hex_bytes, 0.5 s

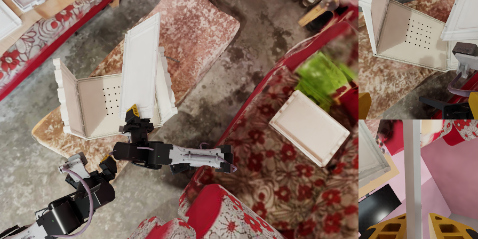R 27 901 194, -10 16 98, -88 -47 -1, 15. L -107 893 -2, 8 70 71, 84 -43 33, 93. Camera 1249, 19 97 17, 98 -20 0

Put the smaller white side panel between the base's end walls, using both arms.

7F97FF80780F7FF80CFFF800800800800800800001
